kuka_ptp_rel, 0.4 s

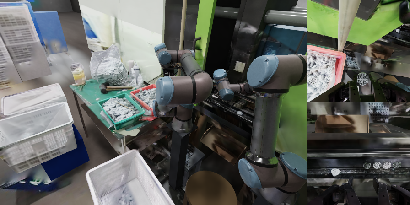R joints 144 -68 108 -151 -115 50, 360 217 131, 54 0 -84, 0 100 0, 50. L joints 145 -135 133 -83 -111 -133, 66 466 232, 24 -28 -93, 12 -94 32, 29. Camera -730 -274 823, 52 65 -56, 78 -63 0

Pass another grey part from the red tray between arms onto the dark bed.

R: GRIP(49.8)
L: PTP_REL {A1 -0.17, A2 -4.07, A3 -1.81, A4 7.02, A5 -3.52, A6 1.62}
L: GRIP(18.0)
